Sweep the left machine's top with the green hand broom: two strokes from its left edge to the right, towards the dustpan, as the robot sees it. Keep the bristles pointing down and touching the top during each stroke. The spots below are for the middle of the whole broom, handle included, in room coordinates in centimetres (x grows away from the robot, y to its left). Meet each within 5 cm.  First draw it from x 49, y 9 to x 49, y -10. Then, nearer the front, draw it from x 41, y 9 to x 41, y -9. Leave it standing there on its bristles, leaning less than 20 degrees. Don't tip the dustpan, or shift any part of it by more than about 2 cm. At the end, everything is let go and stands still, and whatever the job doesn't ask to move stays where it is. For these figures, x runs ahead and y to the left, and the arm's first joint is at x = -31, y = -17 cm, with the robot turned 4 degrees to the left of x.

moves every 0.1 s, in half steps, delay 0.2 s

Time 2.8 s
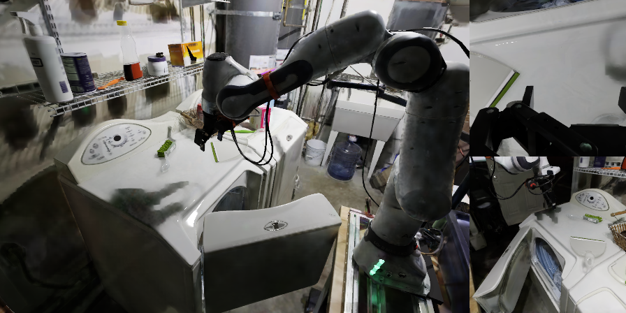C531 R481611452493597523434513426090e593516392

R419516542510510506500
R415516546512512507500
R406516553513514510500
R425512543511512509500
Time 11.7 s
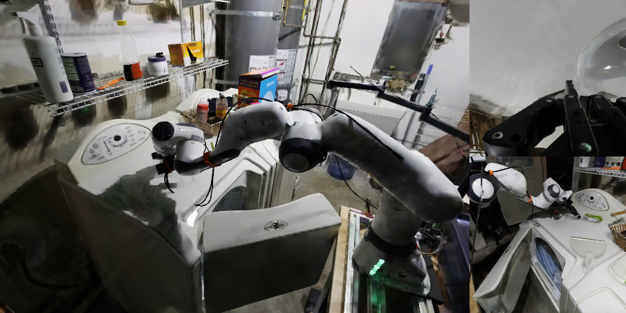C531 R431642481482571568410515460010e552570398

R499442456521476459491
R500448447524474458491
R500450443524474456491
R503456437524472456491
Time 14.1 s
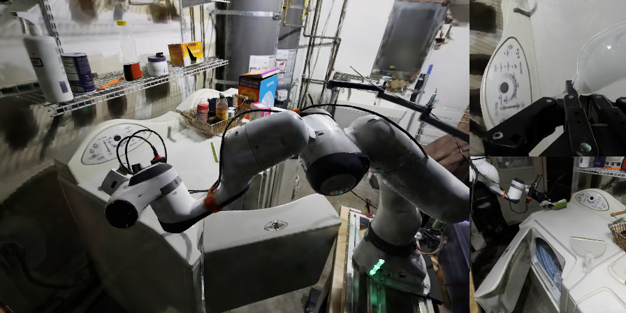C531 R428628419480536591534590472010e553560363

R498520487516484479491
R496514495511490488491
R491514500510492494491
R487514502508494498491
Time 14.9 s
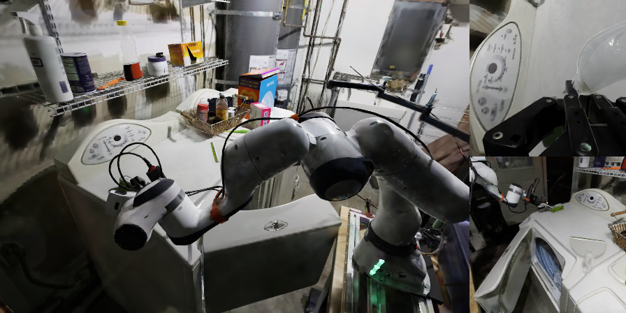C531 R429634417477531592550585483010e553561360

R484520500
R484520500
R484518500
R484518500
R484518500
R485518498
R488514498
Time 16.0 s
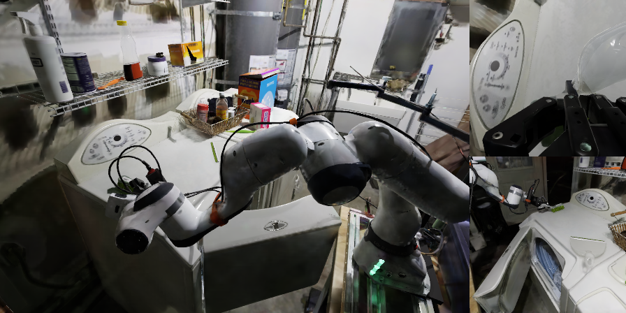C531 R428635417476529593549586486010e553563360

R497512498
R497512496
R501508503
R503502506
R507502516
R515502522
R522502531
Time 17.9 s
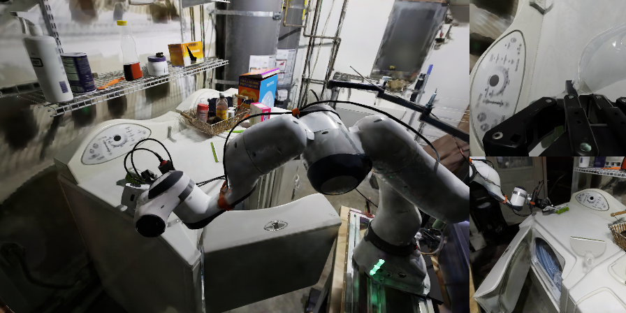C531 R433635432474527593549587489010e554558363

R550502542494504499490
R552502543494504499490
R550502542494502499490
R552502543494502499490
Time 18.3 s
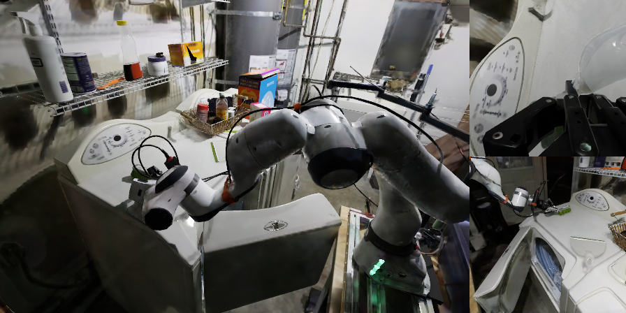C531 R436635437474527593548587489010e555555364

R551504545494502499490
R552504546494502499490
R552504543494502499490
R552506543494502499490
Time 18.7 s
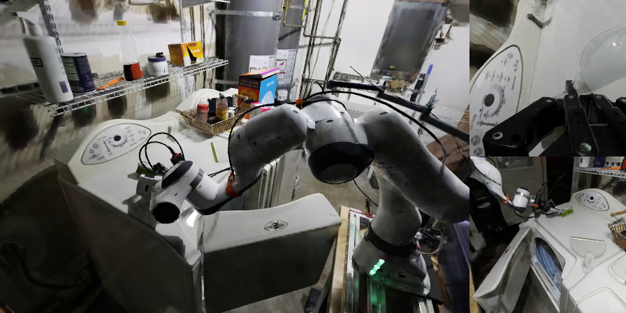C531 R439635443474526593548587489010e556553366

R500500500500500500490
R500500500
R497500494
R498500495
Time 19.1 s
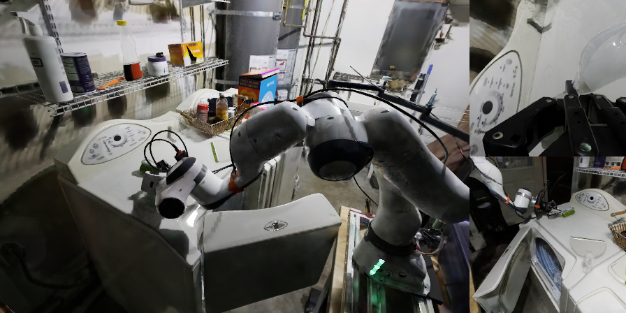C531 R441635447474526593548587489010e556552367

R499500493
R499500493
R514500492497502498491
R529500489492502498491
R533502498492502498491
R538502505492502498491
R544502516492502498491
R546504524492502498491
R549504532494502499491
R550504537494502499491
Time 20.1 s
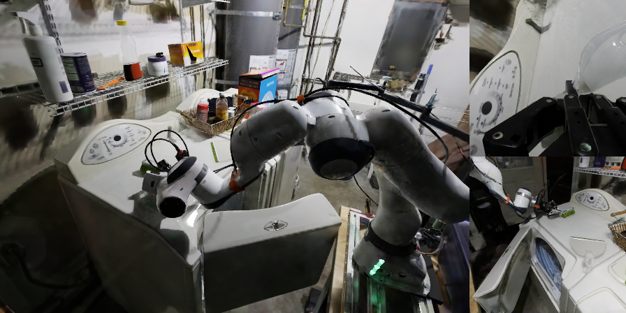C531 R442635448474527593549587489010e556551367

R551504540494502499491
R548506541494502499491
R547506535494502499491
R543506529494502499490
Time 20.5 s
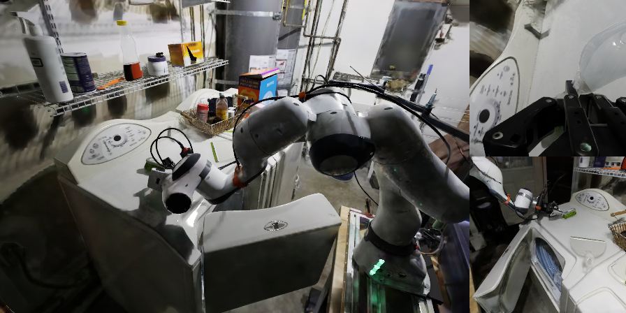C531 R445635452474526593549587489010e557550368

R539490513494502499490
R536474502492502498490
R529464468494502499491
R523452439494502499491
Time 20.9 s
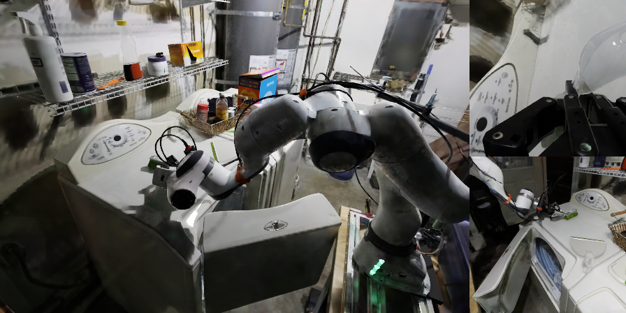C531 R448635456474527593549586489010e558548369

R518450432
R517450418
R521454413499506497491
R521458409500506496491
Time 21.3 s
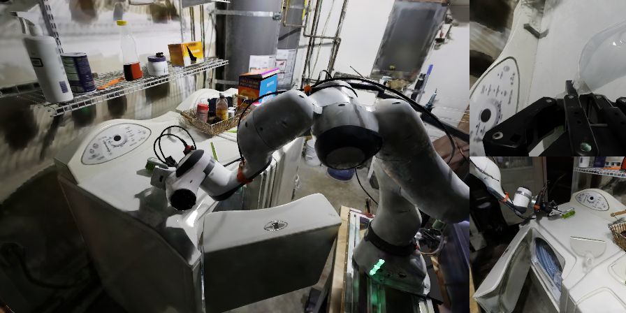C531 R447633449472529592548587488010e559546368

R526464434500506496491
R524468433500508496491
R522470432500508496491
R517470420500508496491
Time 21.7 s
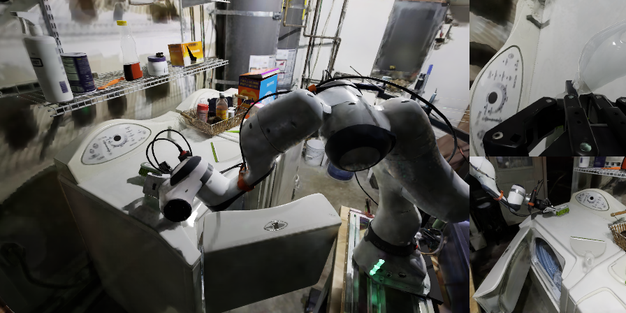C531 R445631436472529591548587488010e561544363

R516468438502506497491
R512470433502506497491
R510476432502506497491
R507480422502508497491
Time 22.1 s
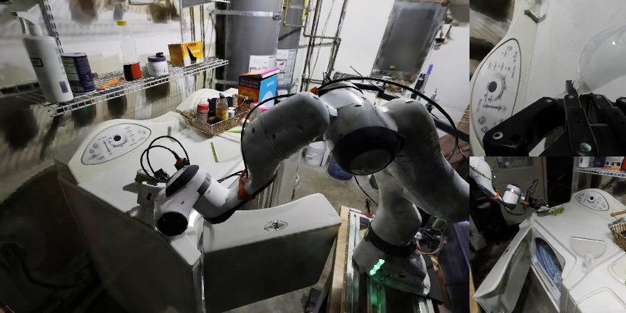C531 R445631424472530591549586487010e562544359

R507478442502508497491
R504490440504506497491
R500502438504506497491
R502500455504508497491
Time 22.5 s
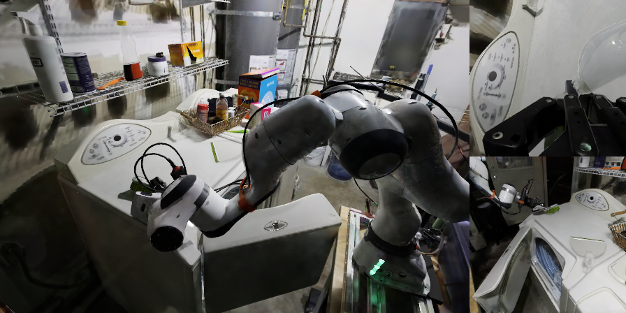C531 R445632413472531591549586486010e562545356

R502506467504508497491
R504508481505508498491
R508498498505506498491
R512498507503506499491
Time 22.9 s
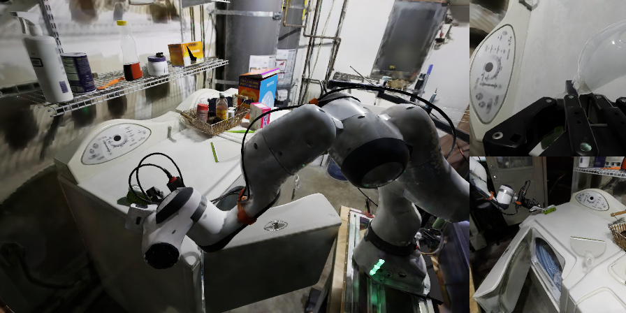C531 R444635406473530591549586487010e561547353

R519498515
R523498524
R527498534
R534498542
R536498546
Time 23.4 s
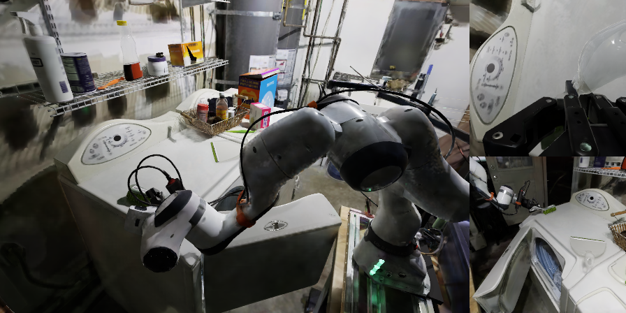C531 R444635407473529592549586487010e561548353

R538498547
R541498546
R544498545
R545498546
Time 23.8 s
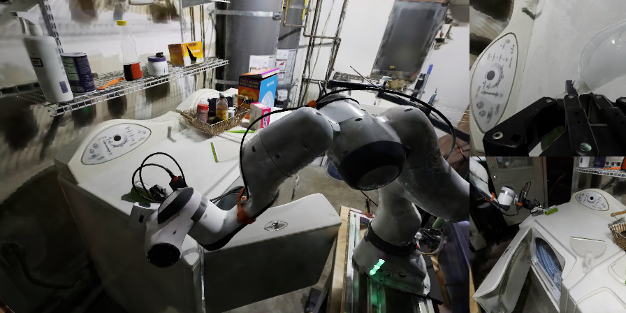C531 R446635412474527593549586489010e561548354

R548498545
R548498545
R548498545
R548498545
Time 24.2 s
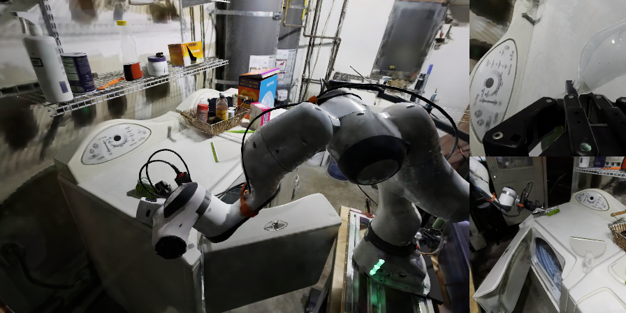C531 R449635418475526593549587489010e562546356

R548498545
R550498546495502497491
R550498546
R550498546
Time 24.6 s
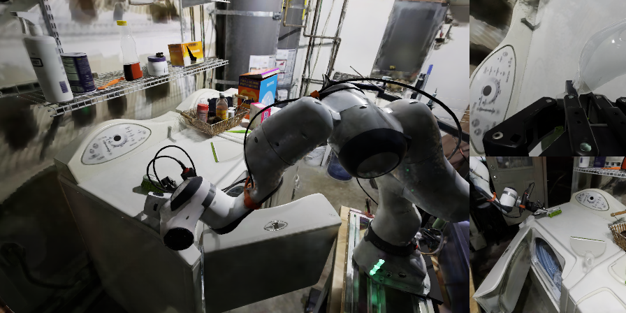C531 R452635424475526593549586489010e563543358

R550498546
R550500546497500498491
R551500547
R551502547498500499490
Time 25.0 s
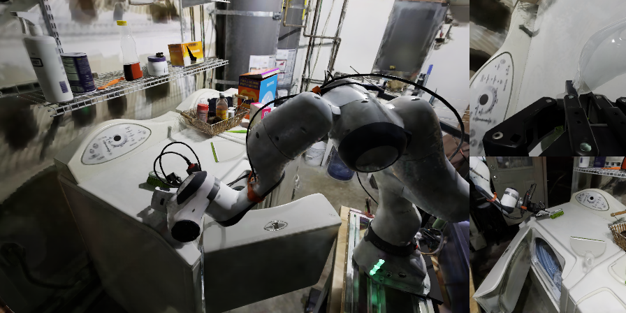C531 R456635430475526593550586489010e564541360

R551502547
R551502545497502496490
R547504538
R543504533
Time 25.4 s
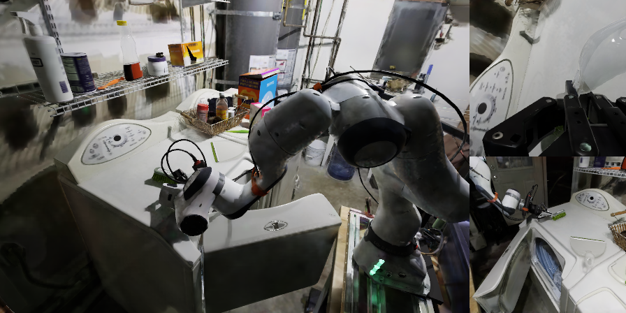C531 R459635436475524594550586491010e564540361

R537504523
R537504521
R537504521496500500491
R537504521
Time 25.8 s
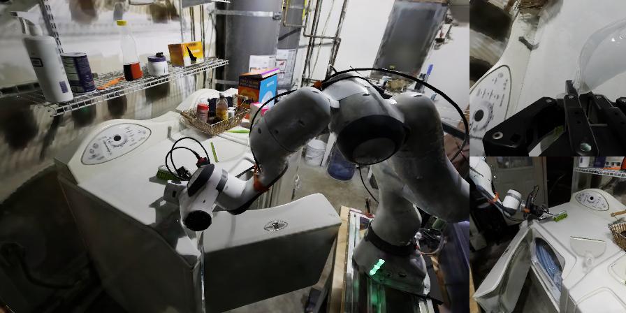C531 R462635440476524594551586492010e565539362

R537504523
R537504523
R533504519494502499491
R532504513494502499491
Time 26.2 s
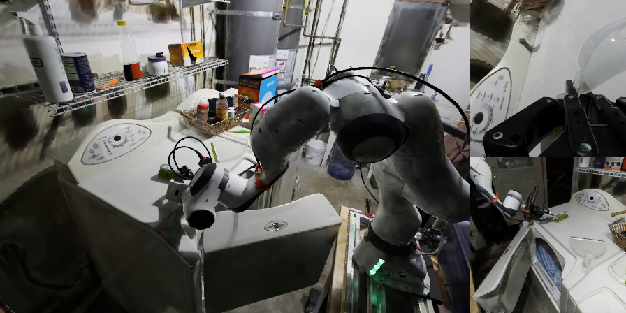C531 R463635443475523594551586493010e565539363

R527504508494502499491
R527504506494502499491
R527504506494502499491
R527504506494502499491
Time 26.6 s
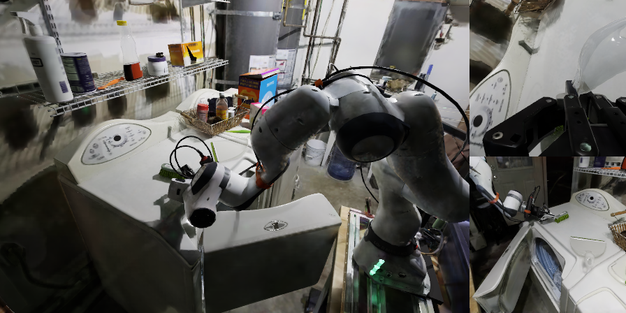C531 R464635444475523594551586493010e565538363

R527504506494502499491
R527504506494502499491
R527504506494502499491
R512500500494502499538
R498494492494500499538
R492494489496500500536
R491486488498502499526
R491482491500502500517
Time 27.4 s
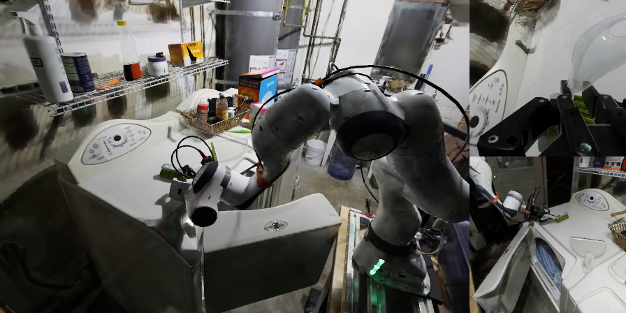C531 R464637444475525594551585491030e565538364

R492480493500502500508
R493478496
R493478496
R493478484
